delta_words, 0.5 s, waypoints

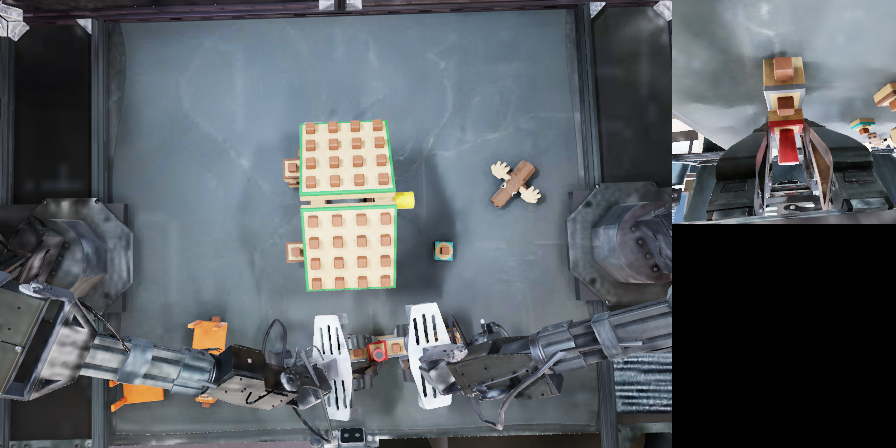R 103 830 -149, -22 98 -3, -11 0 99, 31. L 57 806 -154, 57 82 7, -12 0 99, 30. Camera 856, -1 100 7, 100 1 0

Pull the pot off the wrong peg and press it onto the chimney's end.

R right 6 down 11 away 3 tipright 2 close 31 L right 7 up 35 near 4 tipright 3 close 30
